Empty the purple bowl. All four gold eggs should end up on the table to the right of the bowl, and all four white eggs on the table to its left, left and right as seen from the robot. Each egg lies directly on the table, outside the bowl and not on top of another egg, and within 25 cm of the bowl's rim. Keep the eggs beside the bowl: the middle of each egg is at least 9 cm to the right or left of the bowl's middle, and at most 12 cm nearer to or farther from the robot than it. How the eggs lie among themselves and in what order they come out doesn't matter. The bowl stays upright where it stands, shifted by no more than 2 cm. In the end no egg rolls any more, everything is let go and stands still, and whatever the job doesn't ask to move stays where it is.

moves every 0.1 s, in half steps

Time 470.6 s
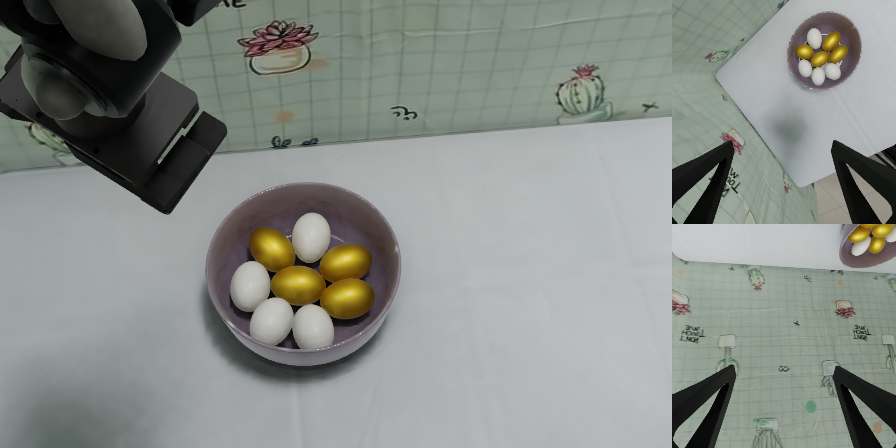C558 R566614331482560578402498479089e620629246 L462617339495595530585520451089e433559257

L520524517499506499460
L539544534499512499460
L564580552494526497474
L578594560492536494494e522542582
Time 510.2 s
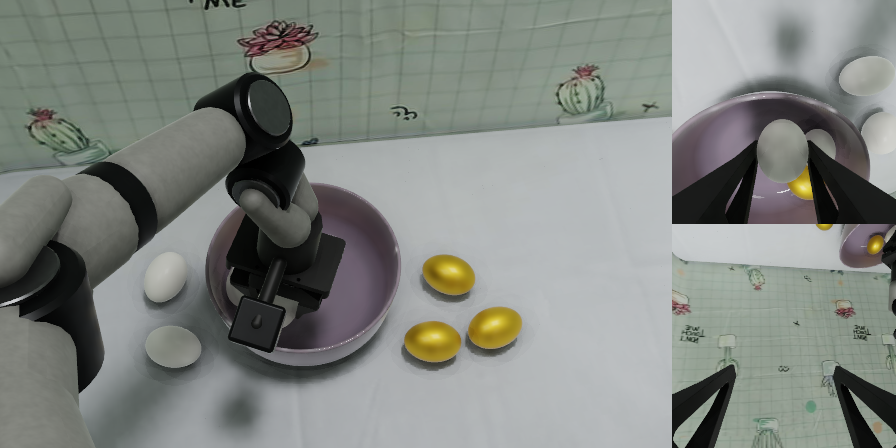C558 R566614331482560578402498479089e620629246 L483693350485599492405488529043e454601298

L408400514508504506490
L370454504506500506490
L359500498506500506490e441494463
L370538490503502503490e448516467
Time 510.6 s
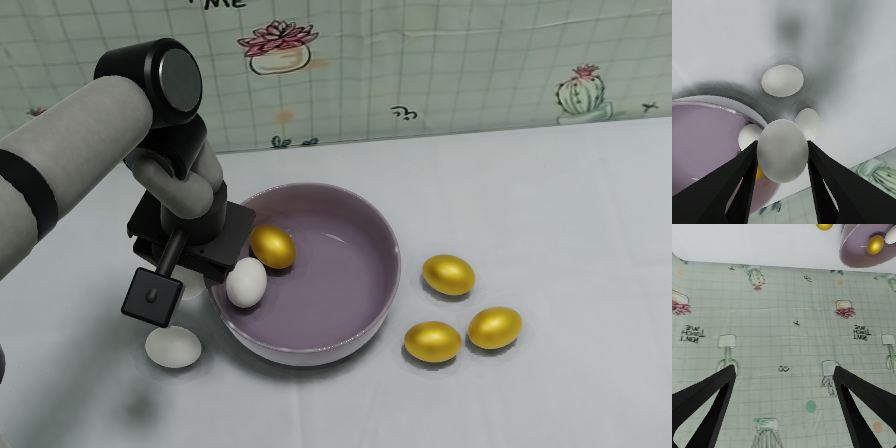C558 R566614331482560578402498479089e620629246 L462684352482598497406484529043e444595293

L383560483501502501490
L407566488
L421562491503500500490
L445556495
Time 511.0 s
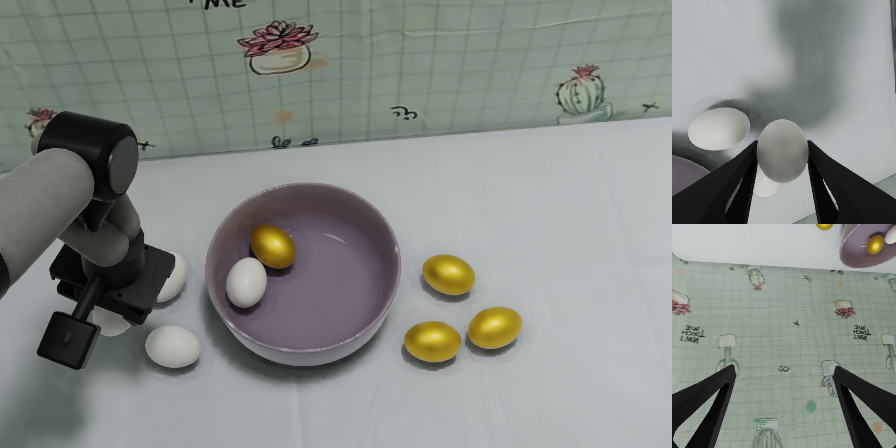C558 R566614331482560578402498479089e620629246 L440699348481598498407482531043e437604288

L463552500e507520504
L483538503e514512509
L501526504
L508508509503502500517
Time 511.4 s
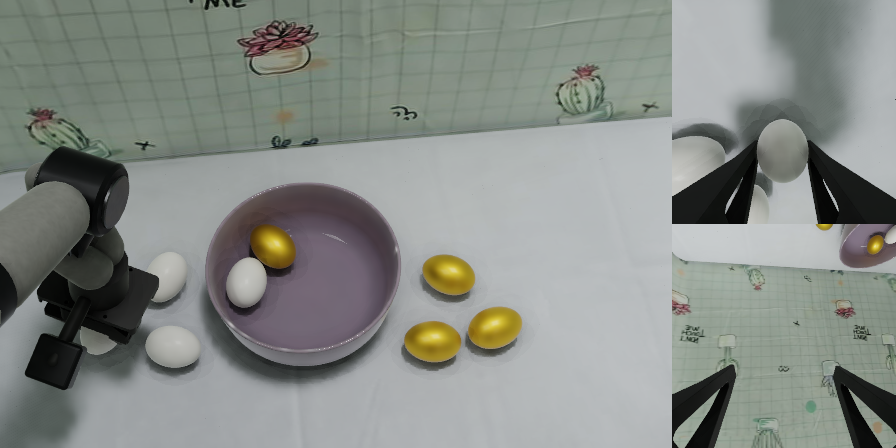C558 R566614331482560578402498479089e620629246 L436707347481598498406482530043e439607289

L504500507503502500517
L497494506503502500515
L497494506
L496494504
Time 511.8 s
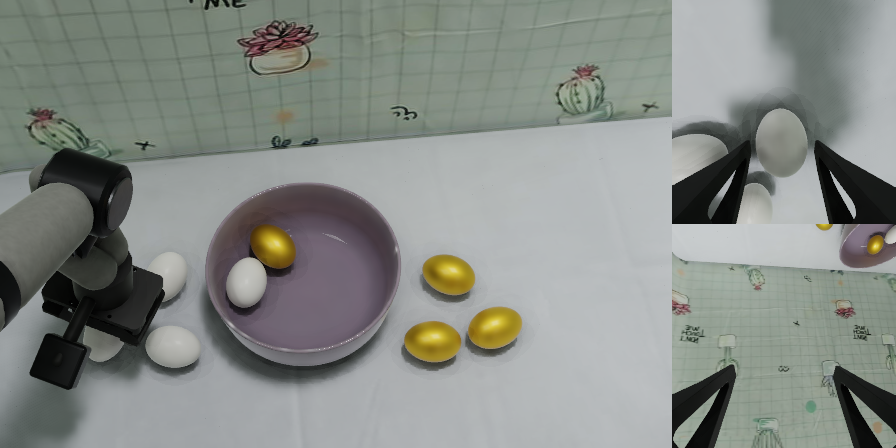C558 R566614331482560578402498479089e620629246 L437707348481598498406483530058e439608289

L499494504
L499496504
L500498503
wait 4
L501486501
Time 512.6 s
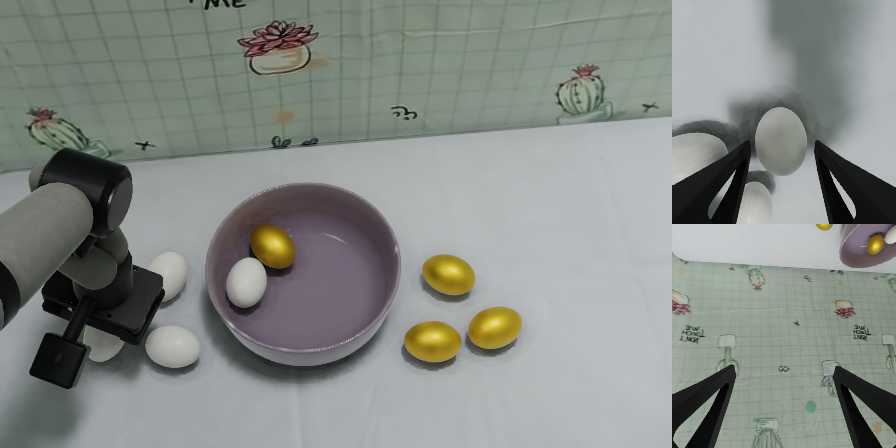C558 R566614331482560578402498479089e620629246 L437707348481598499406483531058e439607289

L504474501
L507452502
L507438499
L531432512503490503500
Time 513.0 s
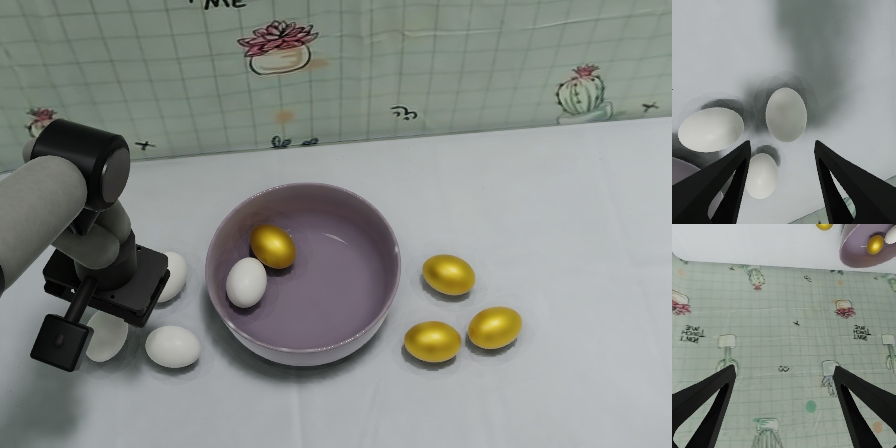C558 R566614331482560578402498479089e620629246 L440699349483599500406484531058e437603288

L556434523508482500500
L587446535516472496500
L603454545520466495500e525458512
L608468551523460497500e530466516
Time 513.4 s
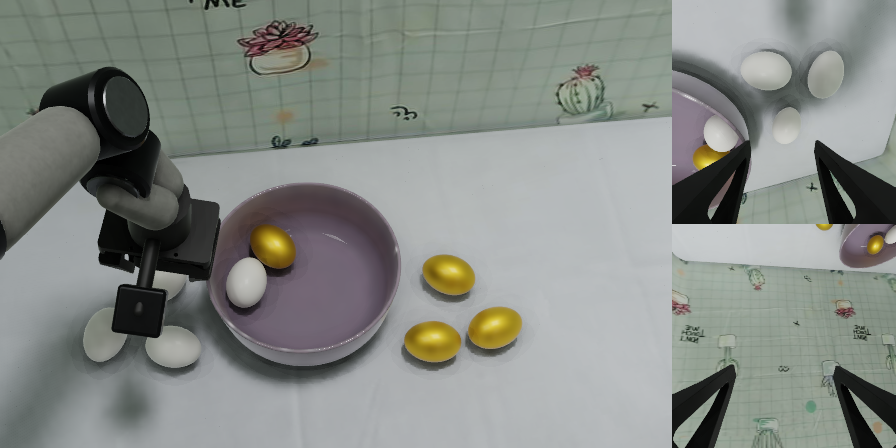C558 R566614331482560578402498479089e620629246 L457687356485599507401484504058e440595289

L611476551524460499500
L607484547521464502500
L607492541518468502500
L580510528511480503500
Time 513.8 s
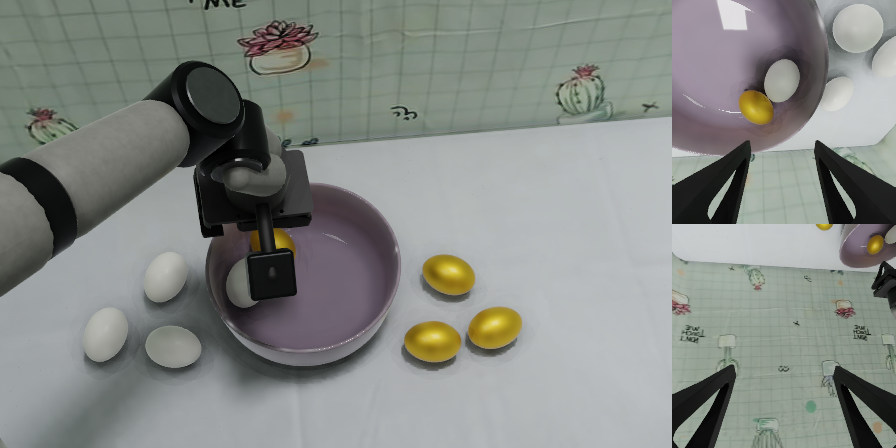C558 R566614331482560578402498479089e620629246 L475683367481597518404486478058e444593292

L561520516504490501500
L530522502
L506512497
L493506496
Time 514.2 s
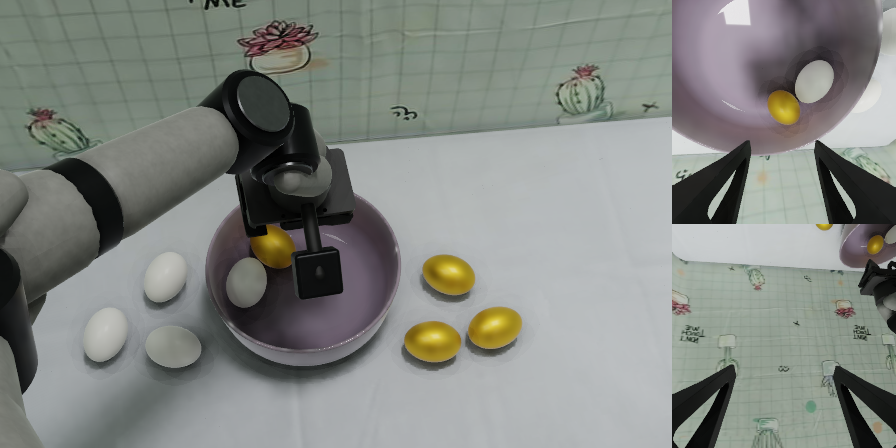C558 R566614331482560578402498479089e620629246 L485685369481596521404487475058e448596295

L494506497
L494506497
L493506496
L497506497
hold
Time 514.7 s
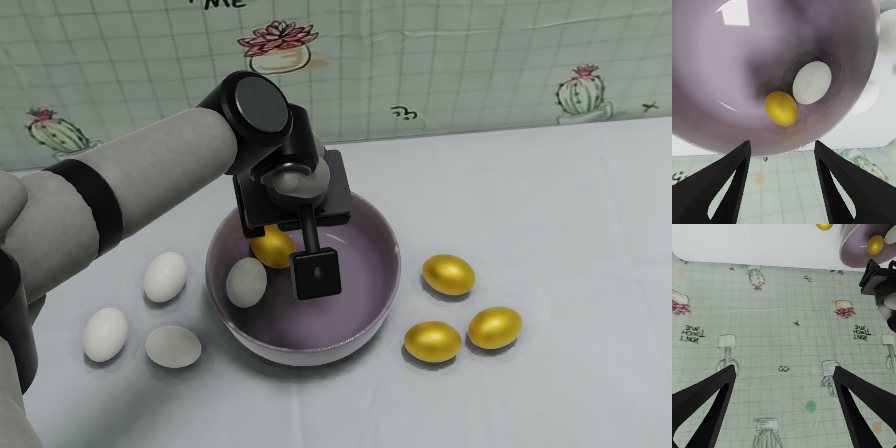C558 R566614331482560578402498479089e620629246 L484686368480596520404486474058e448596295

hold
hold
hold
L500522511500490500500
L498546521500482500500
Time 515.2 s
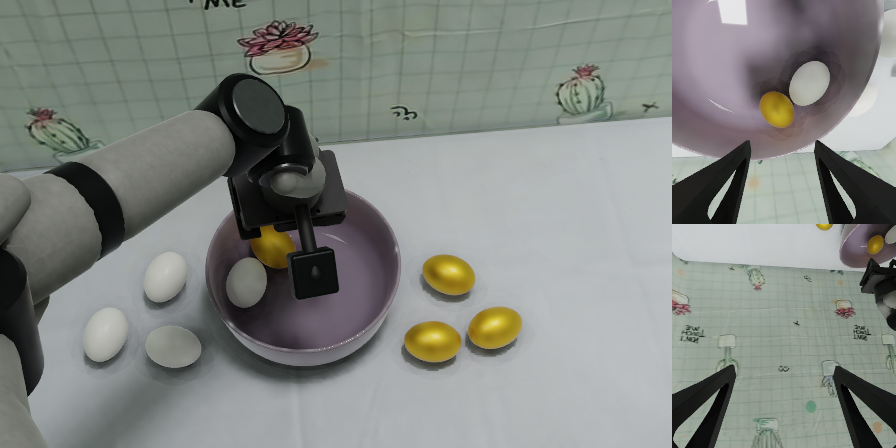C558 R566614331482560578402498479089e620629246 L482689370479596518406485469058e449598295

L497560520500480500500
L500558514500486500500
L497550514501492499500
L496544513
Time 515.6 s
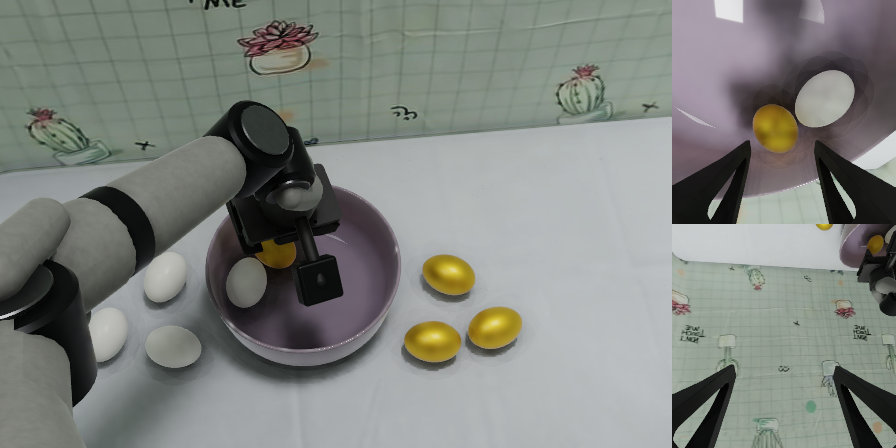C558 R566614331482560578402498479089e620629246 L480700372476596516410484460058e454606298

L500536508
L504530507
L504524507
L506518506
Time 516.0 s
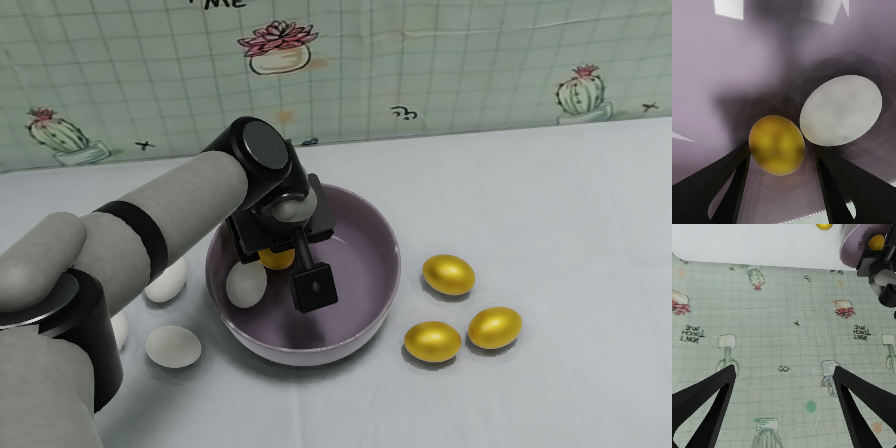C558 R566614331482560578402498479089e620629246 L479706374476596516410484459058e456610299

L506510503500504497477
L508502503500504497477
L506498503501502499488
L506498503501502499491
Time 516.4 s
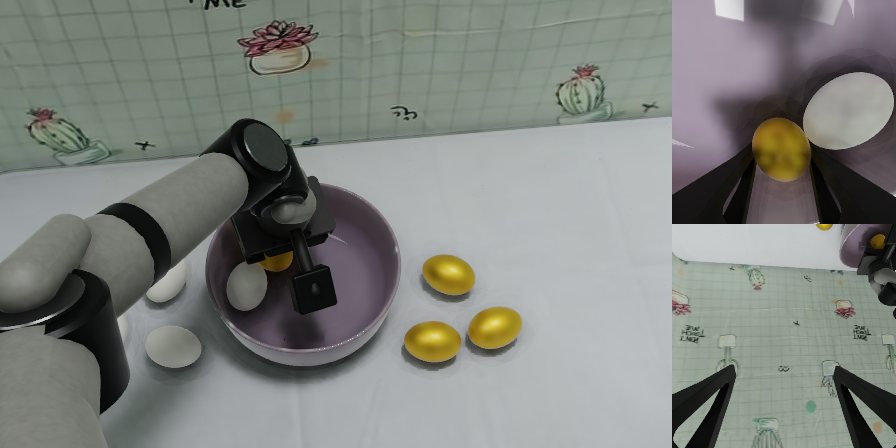C558 R566614331482560578402498479089e620629246 L479707374477596516410485460046e456611299

L506498503501502499491
L504500501500502500491
L504498501
L504498501
hold
